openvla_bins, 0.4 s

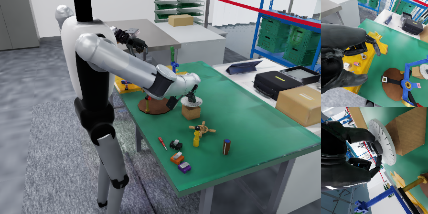R 167 -45 1388, 60 54 58, -35 -47 81, 36, tips 73 131 68, 41 139 145, 26 99 68, 2 107 72, -20 113 68. L -119 -326 1575, 30 93 -20, -95 28 -14, 61, tips 59 -113 105, 3 -148 153, -8 -97 68, -29 -99 69, -49 -97 67. Camera 768, 0 -86 -51

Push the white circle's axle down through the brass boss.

128 122 124 128 128 128 0 128 128 128 128 128 128 128 128 128 128 128 128 128 128 128 128 128 128 128 128 128 172 128 128 128 128 127 128 128 128 128 128 128 128 128 128 128
